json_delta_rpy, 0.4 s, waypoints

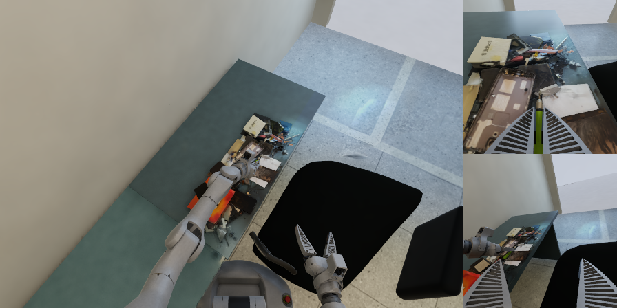R 344 -274 229, 92 -1 -38, -12 -95 -27, 119. L 750 -88 20, 59 -42 -69, -58 -82 0, 10. Camera 73 11 1279, 50 2 -87, 1 -100 -1

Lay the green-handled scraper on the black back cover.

{"left": {"position": {"x": 1.0, "y": -1.5, "z": 2.8}, "rotation": {"roll": -0.4, "pitch": -0.2, "yaw": 0.1}, "grip": 0.03}}
